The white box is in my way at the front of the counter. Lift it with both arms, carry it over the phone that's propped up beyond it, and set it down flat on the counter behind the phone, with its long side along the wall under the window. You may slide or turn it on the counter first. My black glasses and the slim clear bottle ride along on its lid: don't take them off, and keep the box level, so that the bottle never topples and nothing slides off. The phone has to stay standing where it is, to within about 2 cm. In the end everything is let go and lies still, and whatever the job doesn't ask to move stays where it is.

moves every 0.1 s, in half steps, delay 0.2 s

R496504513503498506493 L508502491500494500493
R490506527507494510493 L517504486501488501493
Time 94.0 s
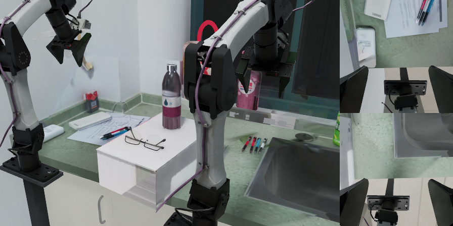C522 R566576474523587543588500452087 L411577559521589541589501454087

R485518555510490521486 L543512458504484501486
R478526579513486530490 L567512434510482501490
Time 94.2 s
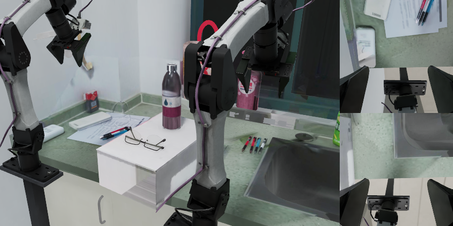C522 R566576475523587543588501452080 L412578559520589540589501455081

R474534595513482538484 L578508414515482496484
R467532599516482538489 L575504411521480490490
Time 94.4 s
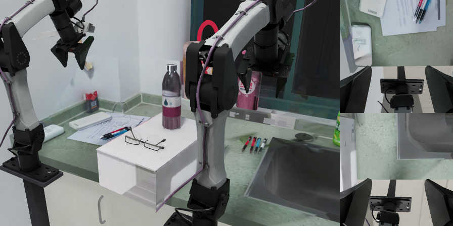C522 R565578479517588545589506455071 L418581553518590539589502454071

R466524598517482539484 L570508414524478481484
R462518597519484538490 L571512418525478477490
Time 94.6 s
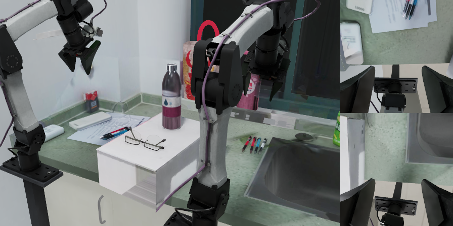C522 R564583486506589546590515458061 L426582544519589542588503452061

R462518597517484539484 L574512418524480467484
R457520595517484539490 L578512420523480459490
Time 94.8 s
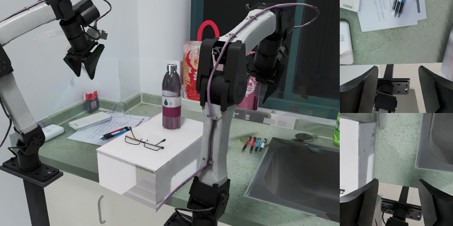C522 R562586492496588548589524462052 L432585535522587545587503452052

R456522594518484542484 L580512418519480452484
R456522591516486544490 L581508417516480443490
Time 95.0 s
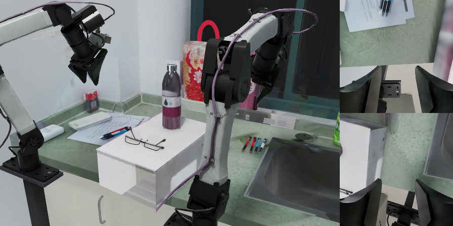C522 R560589499487586550588533466042 L438587526528583548587500450042

R456522591516486544484 L581506414509480439484
R455522590516486544490 L581504411503482433490
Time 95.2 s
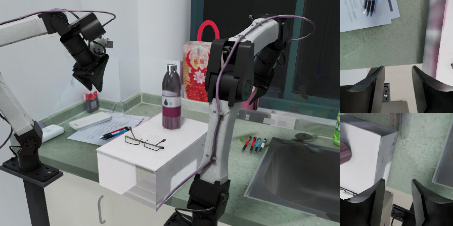C522 R558592505477583551586542470032 L444590517536579550586493449033

R452524587515486545484 L577504407496482432484
R449524584513486546490 L574506404492484431490
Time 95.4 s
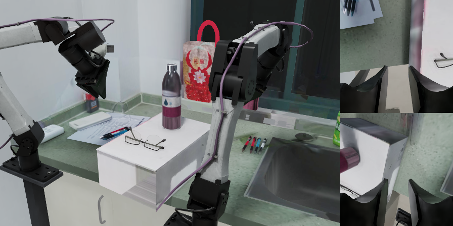C522 R556596511468580552582550473023 L450593507546573550584484447023

R447530580511486547487 L565508402485484432487
R447532574509486548493 L558510397481484434493
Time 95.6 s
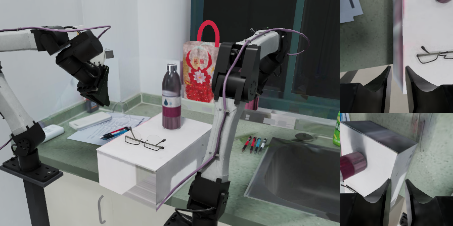C522 R553600517459575552578558477014 L454596498555568549580473446014

R443538564505486547500 L545516396477486438500
R443542559502488547500 L538526395475488442500
